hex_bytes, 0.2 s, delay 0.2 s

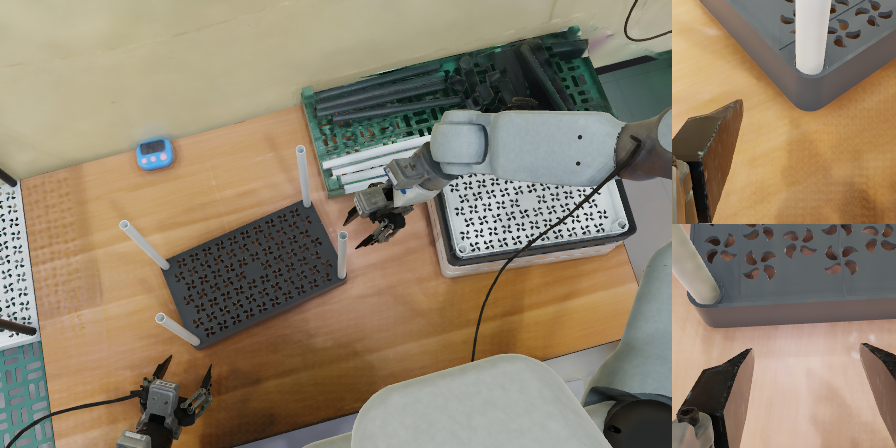R 32 1149 351, -54 80 -25, -42 0 91, 49. L -254 1161 120, 18 58 79, 98 0 -22, 71. Camera 1208, 0 95 31, 100 0 0

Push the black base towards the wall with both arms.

7F27FC8D18008008008478067F38DF8008008004D2
